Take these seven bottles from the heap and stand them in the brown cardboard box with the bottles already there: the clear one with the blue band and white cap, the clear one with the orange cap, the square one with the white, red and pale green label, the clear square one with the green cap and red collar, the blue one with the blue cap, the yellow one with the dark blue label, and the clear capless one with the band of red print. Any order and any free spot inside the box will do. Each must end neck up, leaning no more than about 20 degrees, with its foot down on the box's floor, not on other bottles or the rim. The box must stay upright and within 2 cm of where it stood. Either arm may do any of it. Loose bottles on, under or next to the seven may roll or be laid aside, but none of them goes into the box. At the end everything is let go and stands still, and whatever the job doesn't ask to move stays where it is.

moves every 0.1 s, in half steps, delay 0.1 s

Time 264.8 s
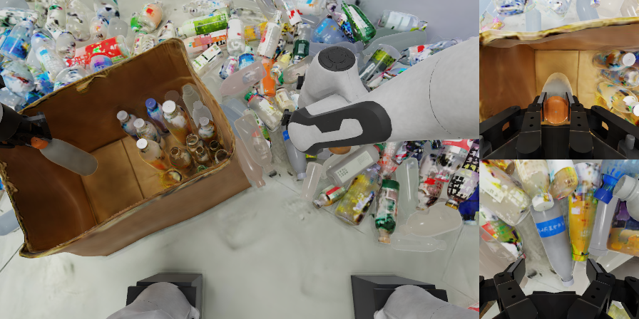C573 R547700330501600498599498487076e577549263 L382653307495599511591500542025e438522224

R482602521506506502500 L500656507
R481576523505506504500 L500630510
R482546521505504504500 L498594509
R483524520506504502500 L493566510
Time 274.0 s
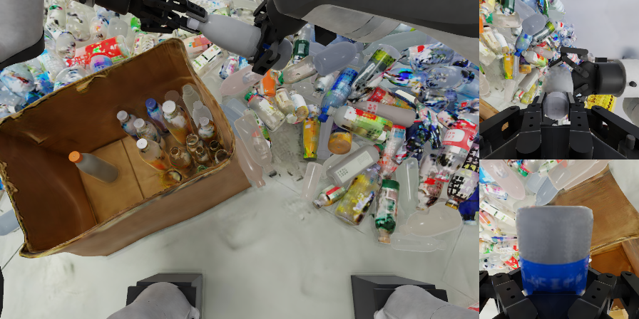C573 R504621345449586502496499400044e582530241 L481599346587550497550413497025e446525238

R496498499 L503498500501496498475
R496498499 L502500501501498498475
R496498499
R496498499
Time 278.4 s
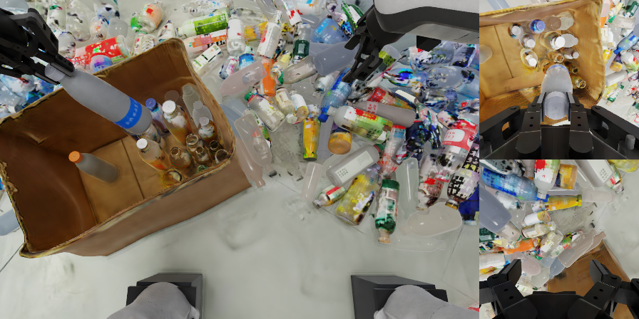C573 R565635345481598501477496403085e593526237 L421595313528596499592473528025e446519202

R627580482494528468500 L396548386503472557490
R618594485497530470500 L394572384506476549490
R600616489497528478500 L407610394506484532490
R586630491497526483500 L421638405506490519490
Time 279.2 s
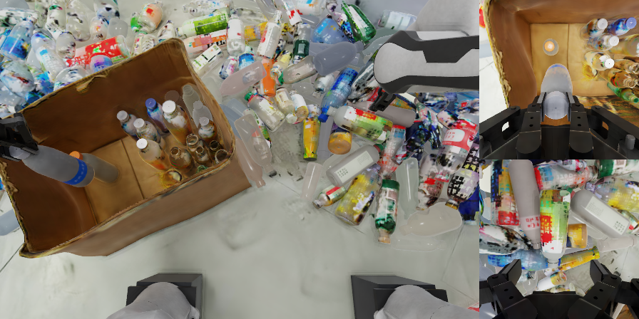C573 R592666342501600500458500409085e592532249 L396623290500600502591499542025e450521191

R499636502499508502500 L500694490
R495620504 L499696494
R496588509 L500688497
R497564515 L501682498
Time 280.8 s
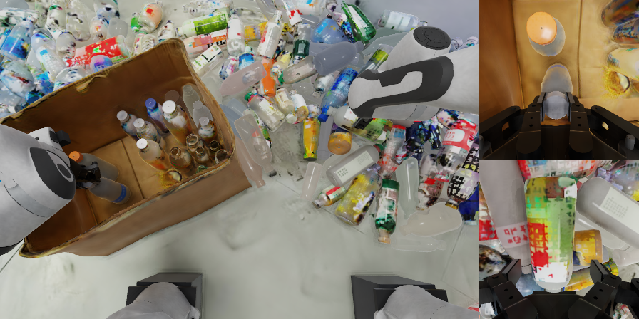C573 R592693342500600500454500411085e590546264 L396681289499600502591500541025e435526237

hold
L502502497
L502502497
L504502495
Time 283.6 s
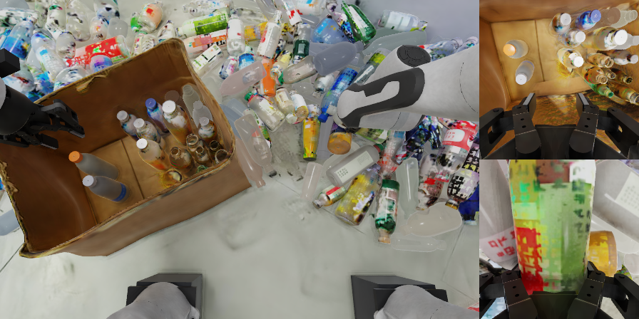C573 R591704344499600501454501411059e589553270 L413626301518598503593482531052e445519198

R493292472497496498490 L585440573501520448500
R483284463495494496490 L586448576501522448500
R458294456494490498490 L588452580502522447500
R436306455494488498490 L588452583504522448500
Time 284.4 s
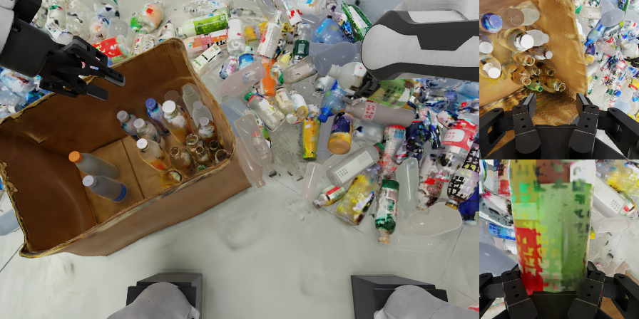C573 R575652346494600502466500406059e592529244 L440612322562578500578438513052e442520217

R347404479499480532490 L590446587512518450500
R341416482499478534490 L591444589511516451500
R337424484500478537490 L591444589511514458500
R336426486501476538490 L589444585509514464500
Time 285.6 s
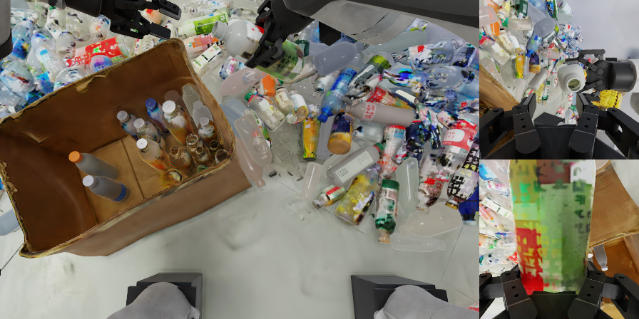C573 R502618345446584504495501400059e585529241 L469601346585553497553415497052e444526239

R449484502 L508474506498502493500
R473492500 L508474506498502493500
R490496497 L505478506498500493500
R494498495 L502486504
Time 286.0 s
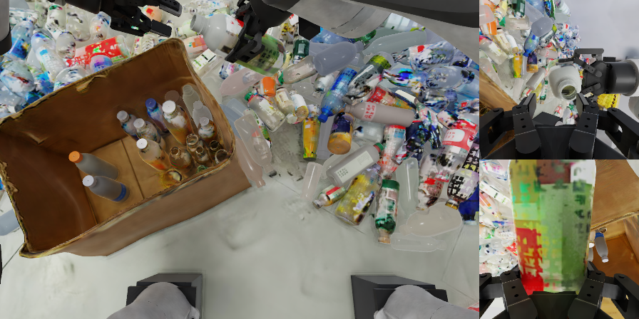C573 R494616346443582503496501400059e582531243 L470599347586551497551414497052e444526240

R496496492 L499494502
R496496492
R499498492 L496500499
R502500494
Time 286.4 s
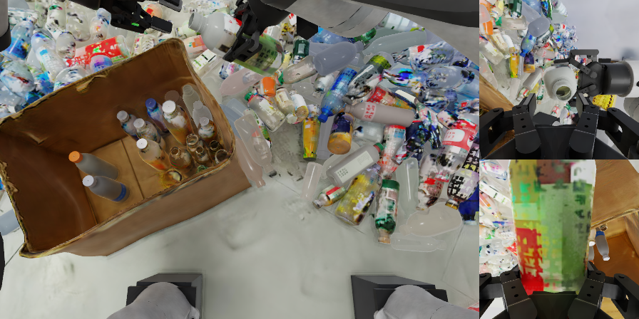C573 R493615346443582503494500400059e582531243 L470598347586550496550413498052e444526240

R506500495
R507500498
R506500499
hold
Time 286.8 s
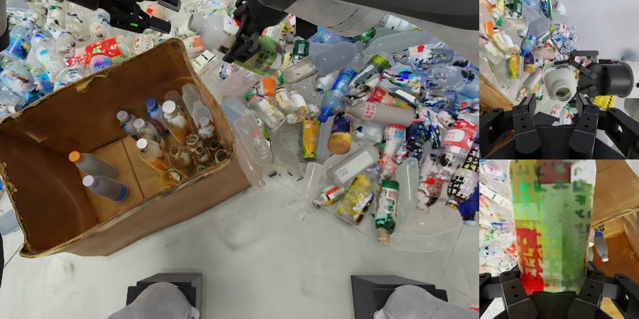C573 R494615346444583503495500400059e582531243 L470598347587550497550413498052e444526241

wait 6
L511498498500502503500
L521496495500504507500
L535500493497506518500
L544506490495510526500
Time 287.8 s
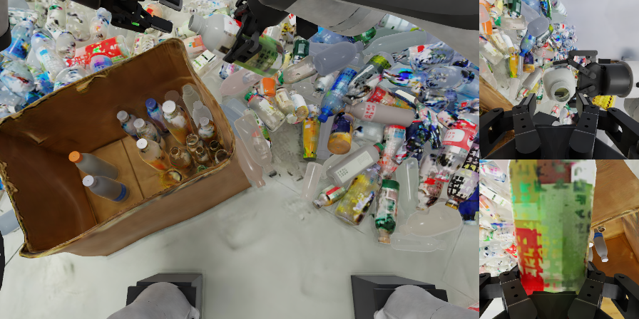C573 R494616346444583502495499400059e582531243 L471597347587550496550413498052e445526241

L547518490497508528500
L548526493498506523500
L535530493500502517500
L523532492499500514500
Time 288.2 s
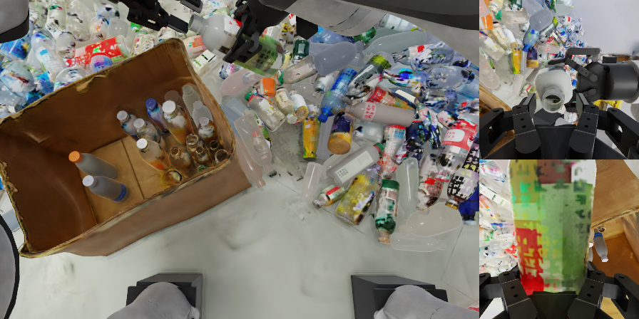C573 R494615346444583502495499400059e582531243 L479598347582556491556417497052e447526240

L509528492499498512500
L499524492500498510500
L494520491500498510460
L493516492500498510460
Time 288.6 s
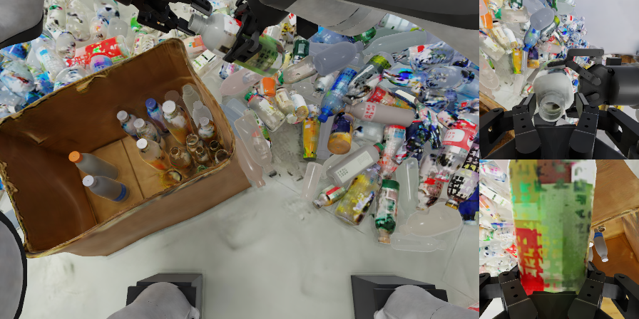C573 R494615346444583502495500400059e582531243 L482600347582557491557418497051e448526240

L493514492500500510460
L494514491500500510461
L498508489500500507470
L498508489501500506473
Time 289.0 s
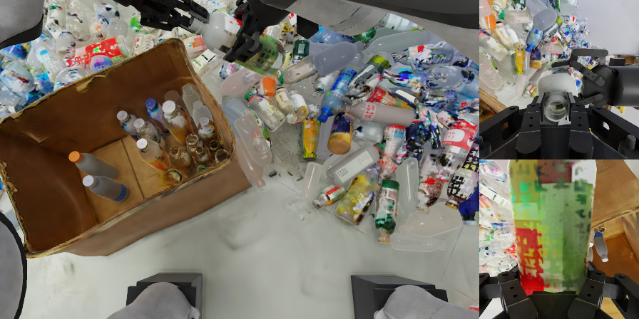C573 R494615346444583502495500400058e582531243 L482601347581559491559419497027e448526240

L497508490501500506473
L498508493500500503474
R500496503 L496506495
R500496503 L498506496
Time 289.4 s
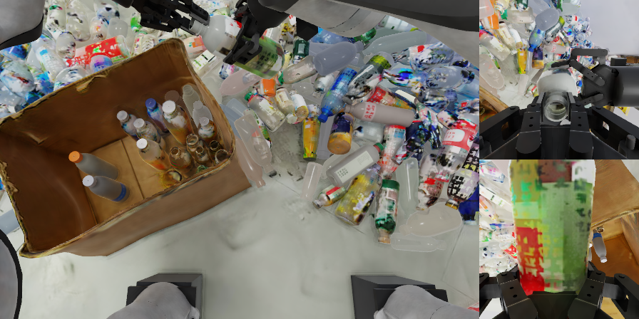C573 R494616345445583502495499400058e582531243 L482601346579560492560420497026e448525239

R501494506 L497506498
R501494506 L498506499
R501494506 L498506499
R501494506 L498506499
R501494506 L498506499
R501494506 L498506499
R501494506502500501527 L498506499
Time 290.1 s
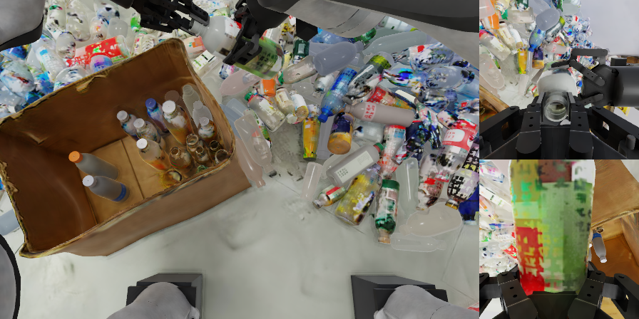C573 R494616345445583502496499400058e582531243 L482601346579560492560420497026e448525239

R501494506502500501527 L498506499
R501494506502500501527 L498506499
R501496506502500501526 L498506499
R500502500500500500518
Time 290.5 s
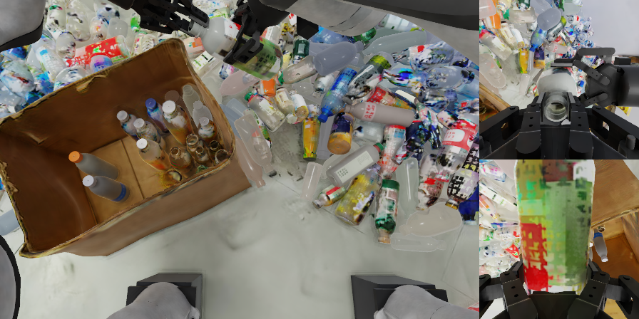C573 R494614346444583503495500400072e582531242 L481602346579561492561421497026e448525239

R496512495498498499509 L502494504
R494518491 L502488507
R494520488 L502488507
R496520489 L502488507
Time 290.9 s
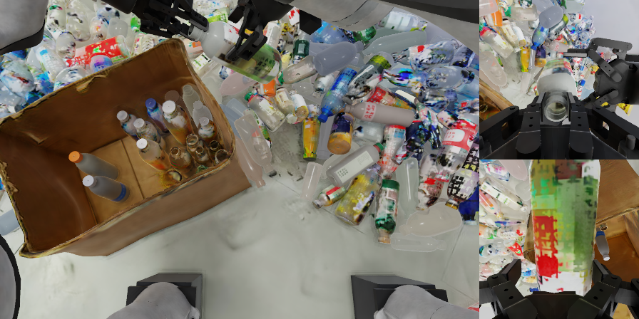C573 R494613347444583504494501400085e582531242 L481604345578561491562421498026e448525239

R496518492 L502488507
R499512494 L502488507
R500506497 L504490505
L503494502
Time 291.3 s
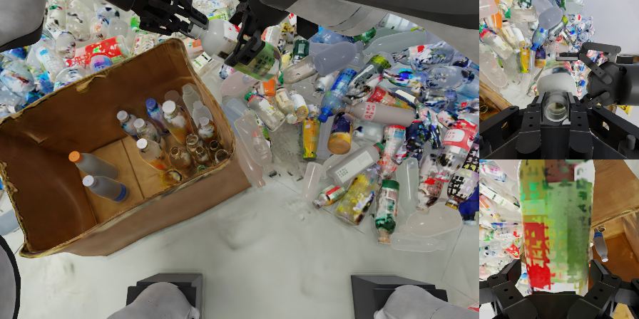C573 R494615346444583502495500400085e582531243 L481603346578562491562421497026e448525239

L503498502
hold
R511490498 L484498501
R523484499 L469496502
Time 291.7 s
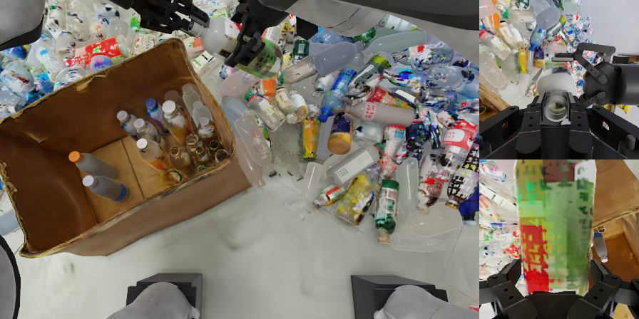C573 R494616346444583502496500400085e582531243 L482602346579561491561421497026e448525239

R550472497 L432492492499500502490
R576460494 L400488483498498503490
R616460491 L375488450494496515490
R642464486500502497500 L361490415490494527490
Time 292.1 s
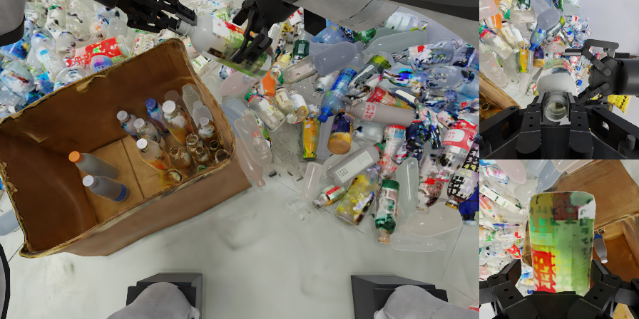C573 R499614347445583503496500400085e584530242 L474600345580560492560420498026e446525237

R660490482500504493500 L370488379487488545490
R664514477501506488500 L384486354482482554490
R660538472504508481500 L397484340482476561490
R654554470506510475500 L401488337485472564490
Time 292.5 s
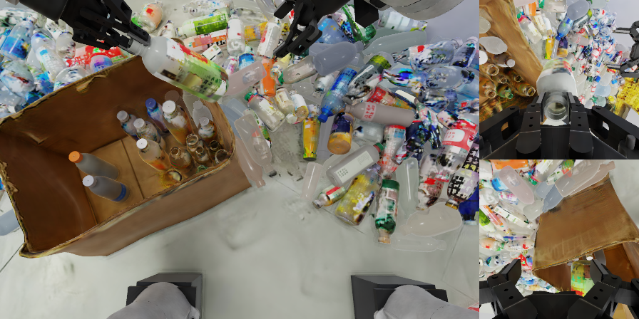C573 R521613348448586504494501400085e590526236 L454599331567573490574433506026e444522227

R649560473509512472500 L401492337490470564490
R647560477511514468500 L400498339493468567490
R647560479511516468500 L401504342496466566490
R650558482511518468500 L401508345499466569490
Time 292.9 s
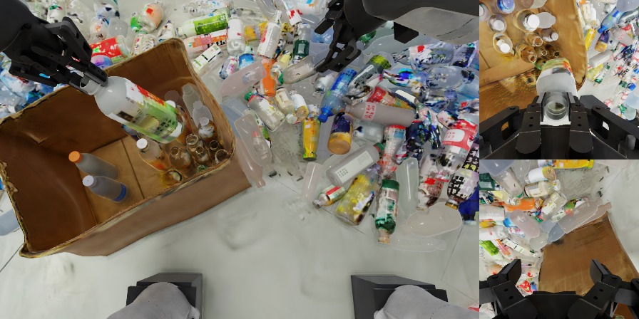C573 R543623346462592509491506401085e594524232 L438596309543589489589459520026e444519203

R649556483513518470500 L401522347503466567490
R649554483514518468500 L399536348504466565490
R648554485514520468500 L404568357506472552490
R646554484514520468500 L408596365508478543490
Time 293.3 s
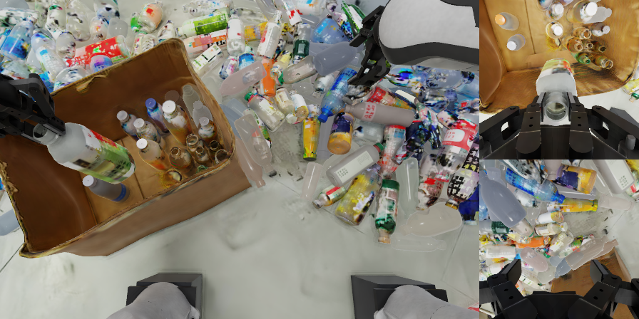C573 R565633345480597516486513402085e596523230 L423597288517598491593487534026e450523181

R645558485514520471500 L425630390509486529490
R642560486513520472500 L441656409507492518490
R636572488512518477500 L461674439506496512490
R628586492511516481500 L472684457506500509490
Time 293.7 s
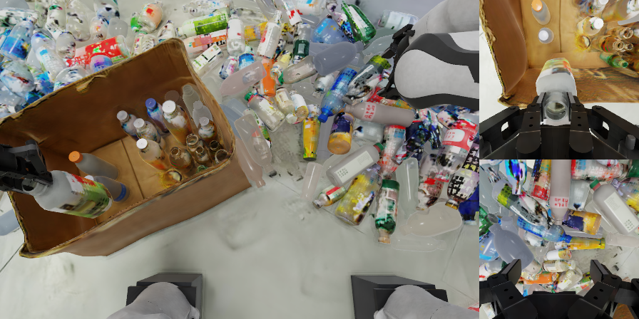C573 R587643343498597522483522404085e599523231 L412614272506600493591498542026e456528169

R610608496508514489500 L482686477504502508490
R594626500506512495500 L488688486502504507490
R568644506504510498491 L489690494501504506490
R548654508503506500491 L488692496499504504490
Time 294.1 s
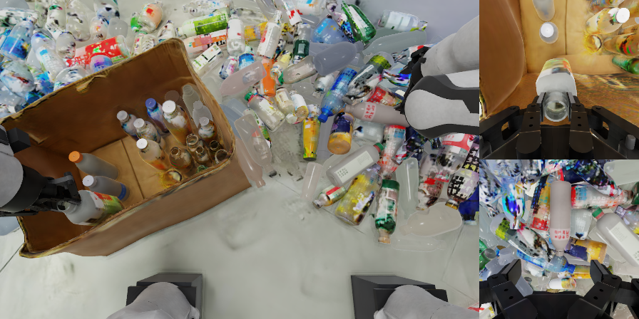C573 R603658341506597525479526406084e600526238 L411640269504600496590498543026e455526175

R530660520503504500494 L488686496496504505490
R519660529 L486682495496506505490
R512644541 L485656497495506504490
R510628550503504502500 L488634499495506504490
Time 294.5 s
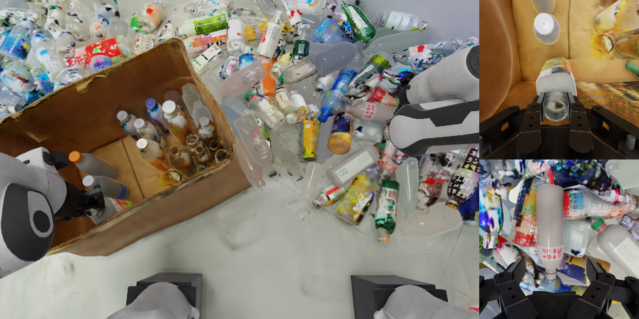C573 R608682340507597525479526406076e599537255 L411668268503600497591498542026e445520200

R509598552505504504500 L490600503496504502490
R512572548506506502500 L490574507
R510542540506506502500 L489554512
R507522530506504502500 L489542512
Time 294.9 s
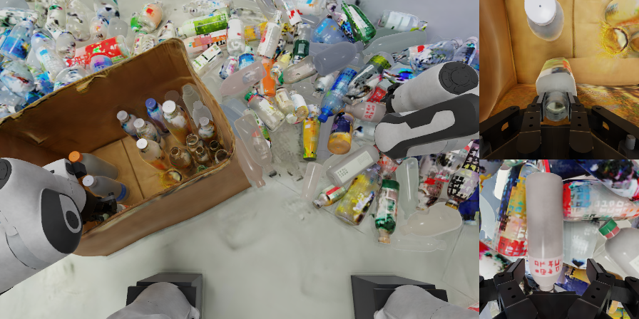C573 R608694344507597525479526406076e599545265 L411679267504600494591499542026e439521220

R507508525503504502500 L492528511
R506502519503504502500 L494518511502504504490
R505502516503504502500 L497510510502504504490
R507502515503504502500 L499506512503504502490
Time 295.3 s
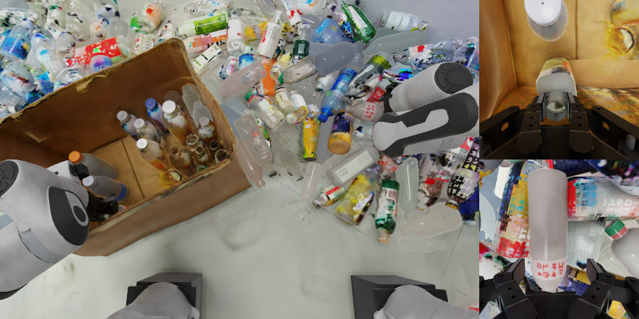C573 R608695345507596525479526406076e599548267 L410683267504600494591499542026e438522227

R506504512 L500504510503504502490
R504504508 L500504510503504502490
R502504504 L500504507
L502504504
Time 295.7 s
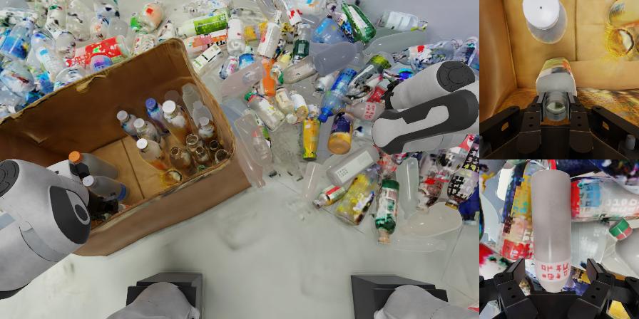C573 R609696347507596526477527406076e600548268 L410683268503600495591499541026e438522228

hold
hold
hold
hold
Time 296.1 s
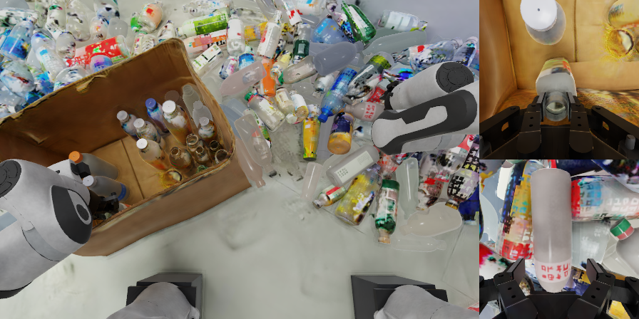C573 R609696347507596527477527407076e600549268 L410684268503600495591499541026e438523229

hold
R498512503 L500502500499500502526
R496526509 L500502500499500502526
R495542514 L500502500500500500526
R495554516500498500500 L498502499500500500519
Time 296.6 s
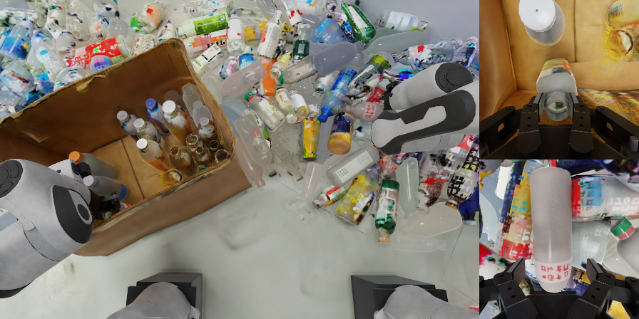C573 R609698347507596526477527407076e600550269 L410684268502600495592500540043e438523229

R496556512 L498498499500498500509
R497554508
R499550504 L497486500
R501546506 L498476499
